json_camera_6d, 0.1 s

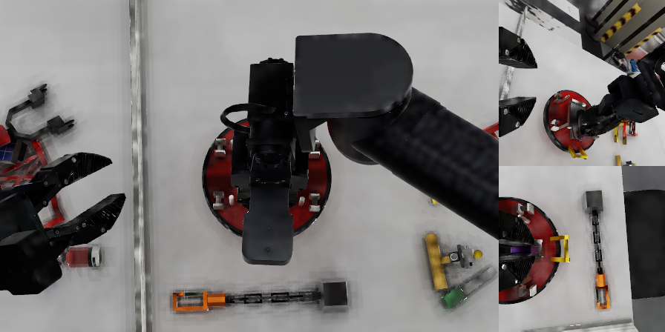R 22 41 980, 0 37 93, -100 -4 1, 9. L -160 19 884, 60 -40 69, 32 91 25, 36. Camera 1071, 0 -25 -97
{"right": {"position": [0.022, 0.041, 0.980], "rotation": [-0.043, 0.928, -0.369, -0.999, -0.042, 0.012], "gripper": 0.009}, "left": {"position": [-0.160, 0.019, 0.884], "rotation": [0.734, -0.076, -0.675, 0.323, 0.913, 0.248], "gripper": 0.036}}

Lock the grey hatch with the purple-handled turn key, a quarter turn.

{"right": {"position": [0.022, 0.040, 0.982], "rotation": [-0.047, 0.931, -0.363, -0.999, -0.047, 0.010], "gripper": 0.000}, "left": {"position": [-0.160, 0.019, 0.884], "rotation": [0.734, -0.076, -0.674, 0.322, 0.914, 0.248], "gripper": 0.036}}
